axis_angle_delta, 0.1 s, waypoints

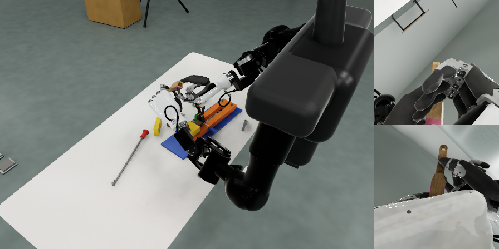R 394 114 289, 95 29 9, -17 76 -62, 17, tips -36 127 219, -31 160 204, -40 120 158, -60 125 150, -80 130 142. L 440 98 250, 42 -90 14, 68 41 61, 9, tips 36 132 219, 33 158 206, 41 123 159, 61 128 151, 82 134 144. Camera -118 796 841, 43 -62 -65, -82 -57 0

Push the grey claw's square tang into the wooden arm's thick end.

right position: 0.0 0.0 0.0; rotation: 0.68 -0.38 -0.63 0.1; gripper: 0.0; thumb: 0.0 -0.1 0.1; index: 0.0 0.0 0.0
left position: 0.0 0.0 0.0; rotation: 0.89 0.34 -0.30 0.3; gripper: 0.0; thumb: 0.0 0.0 0.0; index: 0.0 0.0 0.0
